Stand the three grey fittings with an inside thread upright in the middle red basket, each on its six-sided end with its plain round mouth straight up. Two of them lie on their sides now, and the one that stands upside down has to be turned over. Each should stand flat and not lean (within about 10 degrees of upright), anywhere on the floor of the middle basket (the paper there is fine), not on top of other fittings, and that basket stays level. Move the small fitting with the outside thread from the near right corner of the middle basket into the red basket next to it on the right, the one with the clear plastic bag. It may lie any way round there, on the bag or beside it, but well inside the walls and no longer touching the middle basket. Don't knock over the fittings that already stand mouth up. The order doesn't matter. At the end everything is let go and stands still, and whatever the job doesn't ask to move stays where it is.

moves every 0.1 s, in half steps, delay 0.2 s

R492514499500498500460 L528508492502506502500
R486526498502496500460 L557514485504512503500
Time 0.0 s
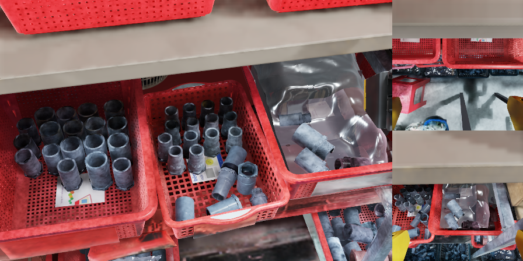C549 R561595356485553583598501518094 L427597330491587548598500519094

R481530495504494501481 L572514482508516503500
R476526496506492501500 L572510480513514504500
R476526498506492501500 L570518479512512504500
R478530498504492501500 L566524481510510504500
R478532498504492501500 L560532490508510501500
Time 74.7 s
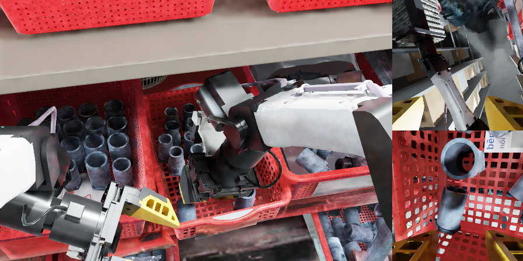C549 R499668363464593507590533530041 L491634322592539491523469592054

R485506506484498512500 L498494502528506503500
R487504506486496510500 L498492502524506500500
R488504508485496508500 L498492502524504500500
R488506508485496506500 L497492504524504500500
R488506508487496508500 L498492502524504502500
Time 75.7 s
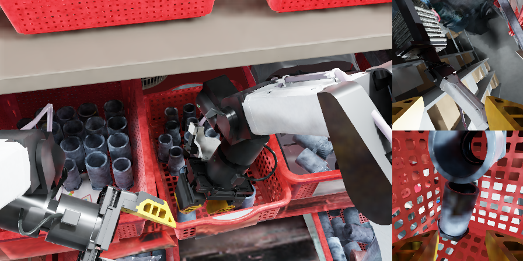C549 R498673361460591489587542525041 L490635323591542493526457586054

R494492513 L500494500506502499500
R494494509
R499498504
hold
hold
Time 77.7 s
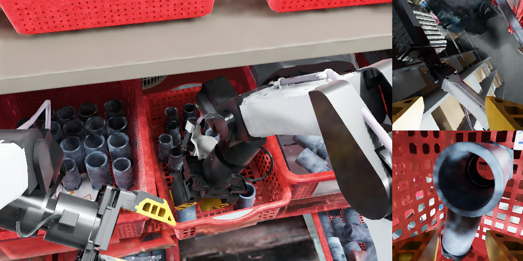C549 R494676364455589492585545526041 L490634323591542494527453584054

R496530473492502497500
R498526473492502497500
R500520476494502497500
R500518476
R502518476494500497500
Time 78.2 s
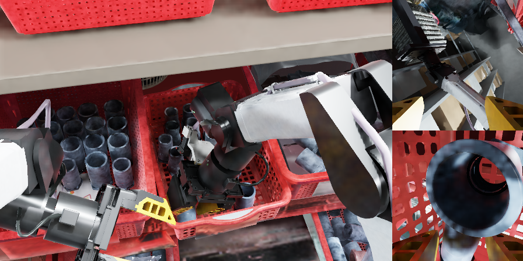C549 R493678364455589491585545525041 L490634323591542494527452584054

R502516476494500497500
R499512482
R498506488
R497504493
R499502496
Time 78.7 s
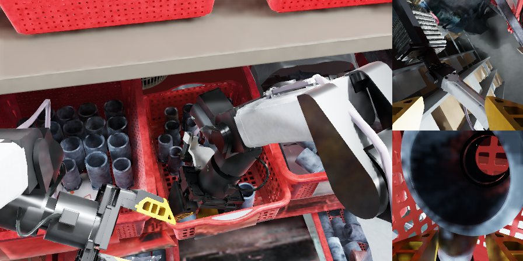C549 R494680362456589490586545523040 L490634323591542495527452584054

hold
hold
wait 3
R500500500500498500478
R500500500500500500478
R504500503500500500485
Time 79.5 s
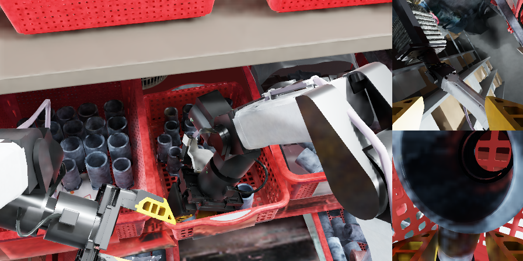C549 R493680361456589489586545524034 L490634323591542495527452584054

R504500503500500500485
R504500503500500500485
R500484514506502503490
R494470525509502506490
R502464527508502503490 L501504508516506503500
R510460528508502503490 L500506514530512503500
R514450529508502503490 L499510518542518505500
R517444529507502505490 L499514520547520508500
R512428528516500511490 L499520518545520509500
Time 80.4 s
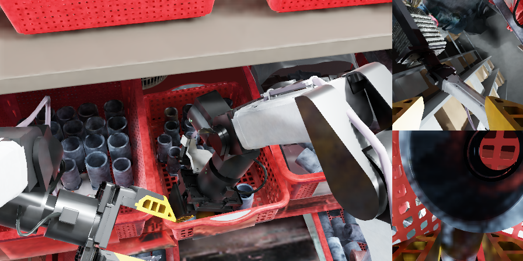C549 R494680361457589488586545524034 L490633325591542496529444577054

R502414527524498516490 L500522514539520510500
R498406522529494521490 L500522512537520510500
R498410522533494524490 L500522514537520510500
R501420518533490524490 L499526516539522510500
R504424515531486523490 L499528520540522513500
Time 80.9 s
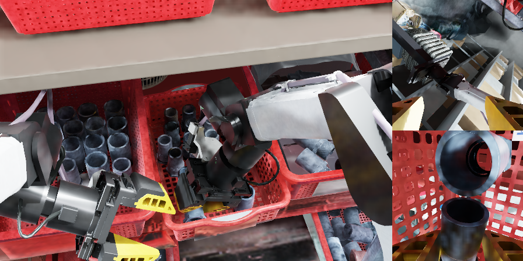C549 R496671363451587497582548531034 L489634329589546500538425554054

R502430512533480524490 L500530522544524513500
R502434512533478524490 L501530520546526514500
R502440511533474522490 L501530520546526514500
R503442509533472522490 L500530522549526512500
R503444509533470522490 L500530522549526512500
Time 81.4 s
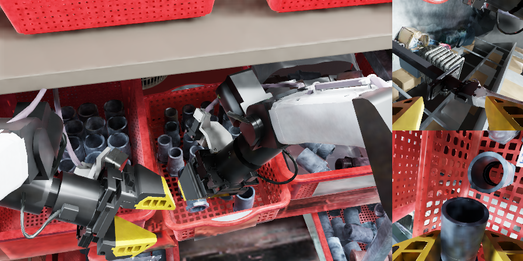C549 R497665364442581503573550546034 L489635333587549504547416528054

R501446508533468522490 L500530522548528514500
R501448508533468522490 L500532522548528514500
R501448506533468520490 L500530522548528514500
R501448504535468520490 L498530522548528514500
R501448504535466520490 L500530524548528514500
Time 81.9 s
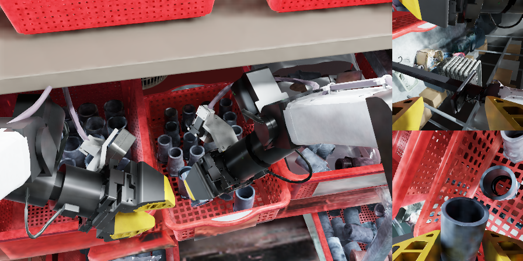C549 R498663365434575502558549565034 L488637338585552509553415493054

R501448504535466522490 L500530526548528514500
R502450502535466522490 L500530524548526514500
R502452500535468520490 L500528524548528514500
R502454498535468520490 L498530522548528514500
R502456498535468520490 L500532524548528514500
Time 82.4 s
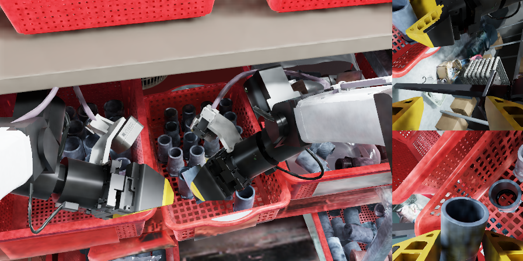C549 R499660364427569500539541582034 L487639343584553514554426459054

R502456500535468522490 L500530526548528514500
R500458498535468522490 L500530524546528514500
R501462494533468520490 L500530524548528516500
R501464492533468520490 L502528527548528516500
R501468492531468519490 L502526527548528516500
